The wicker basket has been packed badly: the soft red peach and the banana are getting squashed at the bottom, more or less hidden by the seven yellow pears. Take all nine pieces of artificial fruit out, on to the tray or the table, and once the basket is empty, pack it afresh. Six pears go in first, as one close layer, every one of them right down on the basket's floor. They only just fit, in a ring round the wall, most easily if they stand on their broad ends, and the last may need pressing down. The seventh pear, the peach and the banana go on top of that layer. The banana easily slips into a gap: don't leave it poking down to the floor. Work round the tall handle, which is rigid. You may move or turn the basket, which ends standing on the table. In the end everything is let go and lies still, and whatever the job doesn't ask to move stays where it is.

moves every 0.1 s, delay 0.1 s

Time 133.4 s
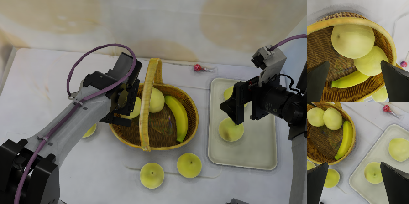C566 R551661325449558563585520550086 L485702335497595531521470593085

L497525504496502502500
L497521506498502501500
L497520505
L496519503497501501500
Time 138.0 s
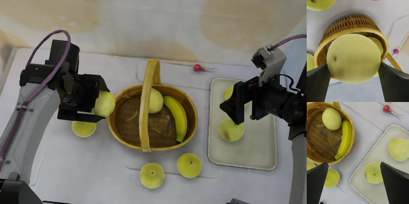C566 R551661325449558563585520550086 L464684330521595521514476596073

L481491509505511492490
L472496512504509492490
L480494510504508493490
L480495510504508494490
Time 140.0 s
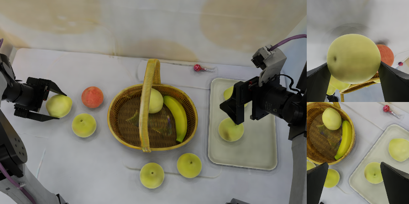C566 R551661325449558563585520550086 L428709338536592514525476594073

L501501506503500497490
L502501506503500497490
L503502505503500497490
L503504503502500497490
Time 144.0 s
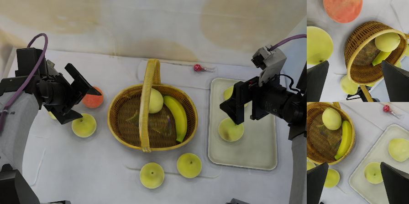C566 R551661325449558563585520550086 L458690332537584539569447549087

L530492493518515510500
L529495493518515510500
L528496494518514509500
L527498494518514509500
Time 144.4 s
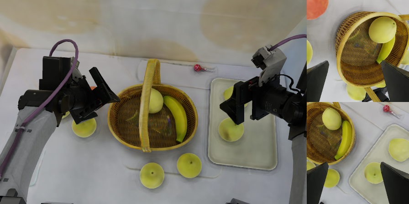C566 R551661325449558563585520550086 L472690330541578548581445521087

L527498494518514509500
L527500495519514509500
L527501497519514509500
L525503499517512509500
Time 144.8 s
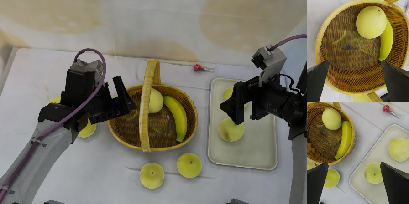C566 R551661325449558563585520550086 L483692329546572552585447498087

L522504501516511508500
L511502502512506506500
L507506505507503505500
L506508508505501504500
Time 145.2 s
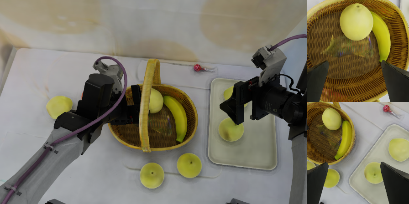C566 R551661325449558563585520550086 L489694329549567556586452482087

L507509509504501504500
L505508507504500504500
L503504506503500503500
L502503506503499503500
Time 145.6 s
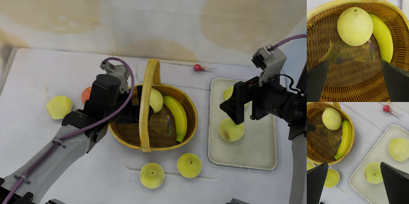C566 R551661325449558563585520550086 L492698331549567556587455479087

L502502507503499502500
L503502508503498502500
L502503507502498502500
L502502507
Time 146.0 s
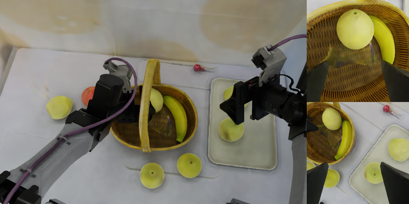C566 R551661325449558563585520550086 L493700332548567556587455479087

L501499506
L501496505503498501500
L501494505503498500500
L500494505503498500500
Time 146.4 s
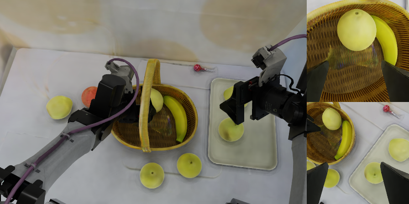C566 R551661325449558563585520550086 L494701333548567556587456479087

L500495504
L499495504
L499496503
L499496503
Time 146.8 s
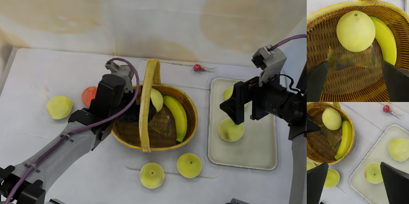C566 R551661325449558563585520550086 L494700333548567557587456478087

L499496503
L499496503
L499496503
L499496503
L500496502
L500496501
L501496501
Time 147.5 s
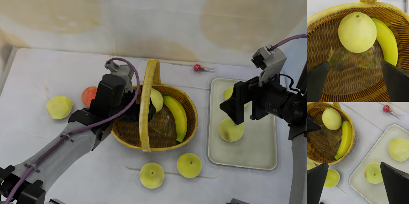C566 R551661325449558563585520550086 L493700333547567558588457479087

L501496501
L501496501
L501496501
L501496501
L501496501
L501496501
L501496501
L501496501
L500496501
L500496501
L505501507
L510506512499499499500
L514514517
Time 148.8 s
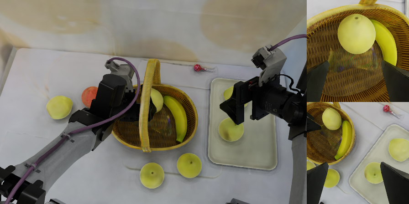C566 R551661325449558563585520550086 L495701335547566559587456479087

L515517520
L513509518
L511506517
L510504517
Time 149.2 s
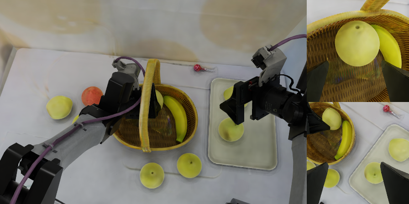C566 R551661325449558563585520550086 L498707338547567557588456480087

L510506516
L509506513
L507504511
L507502511
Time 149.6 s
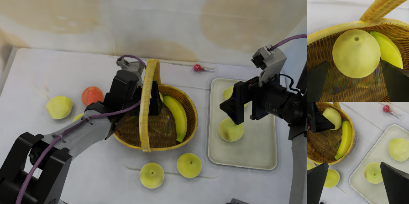C566 R551661325449558563585520550086 L500709341547567557588456481087

L507502511
L508503512
L507503511
L505502509
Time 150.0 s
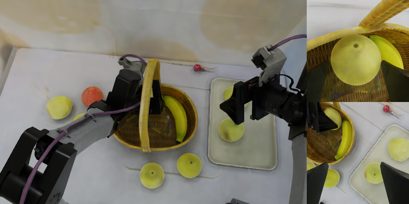C566 R551661325449558563585520550086 L502711343547567558588456480087

L503501508
L502501507500499500469
L502501507500499500469
L502500507500500500482
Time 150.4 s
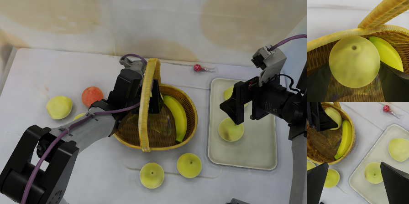C566 R551661325449558563585520550086 L502711343547567558588456480069

L502500507500500500487
L502499506500500500487
L502499506500500500488
L502499506
L502499506
L502499506
L502499506
L501500505
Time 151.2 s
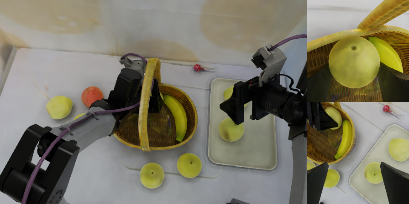C566 R551661325449558563585520550086 L503711344547567558587456480069

L501500503
hold
hold
hold
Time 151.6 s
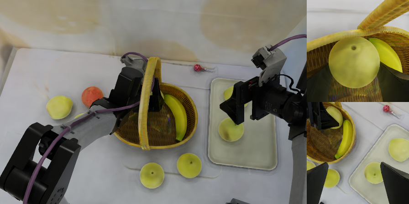C566 R551661325449558563585520550086 L503711345547567558588456480069

L496493497
L492487493501500500490
L486478488503500500490
L480470485504500500490
L468464481505501501490
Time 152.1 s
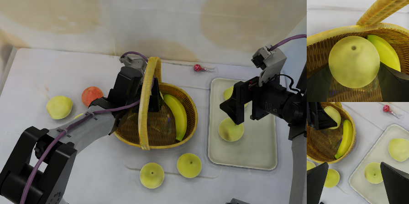C566 R551661325449558563585520550086 L499704342546567559588456481069

L460465479505501502490
L452466476505503502490
L449466474505504502490
L453473475505505502490
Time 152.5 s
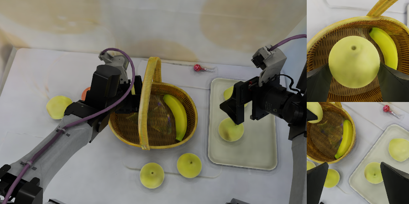C566 R551661325449558563585520550086 L483691337542565563590459482069

L460479478505506502490
L464486478504507502490
L477495482503507502490
L477497482504507502490
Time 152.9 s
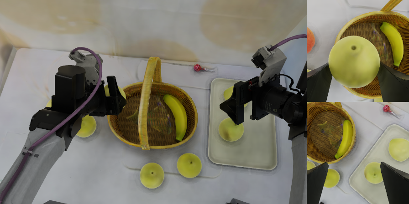C566 R551661325449558563585520550086 L471684334542563565590462479069

L472500480503506503490
L463500479503504503490
L476499484504505502490
L477503483505506503490
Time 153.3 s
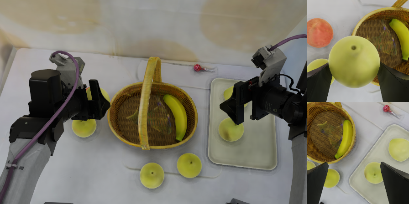C566 R551661325449558563585520550086 L459682330539563568592466479068

L473509481504506504490
L465511480504505505490
L478508484504506503490
L480511484505507503490
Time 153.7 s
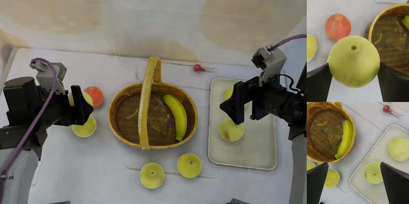C566 R551661325449558563585520550086 L448683328535563570593470480068

L476515483506507504490
L469518482506506505490
L482514485505507503490
L484515486505507503490
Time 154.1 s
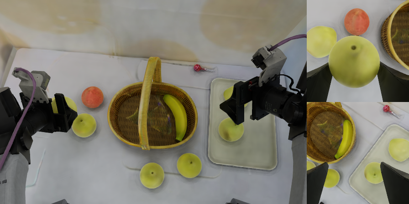C566 R551661325449558563585520550086 L437687325531561573595476479068

L480518486505507503490
L473522484506506504490
L484519488505507502490
L486521489505507502490
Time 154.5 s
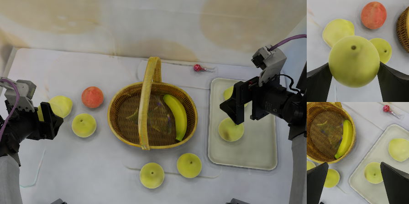C566 R551661325449558563585520550086 L427691321528560575596481479068

L482522490506507503490
L476527488506506503490
L487521491506506502490
L491521493506507502490
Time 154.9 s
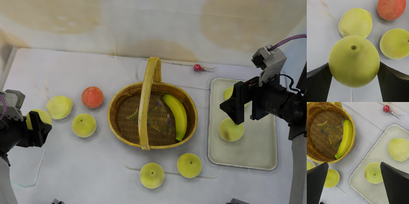C566 R551661325449558563585520550086 L417698319527558577596486477068

L492521494507506502490
L491525492506505501490
L498520492504505499490
L503517494504505499490
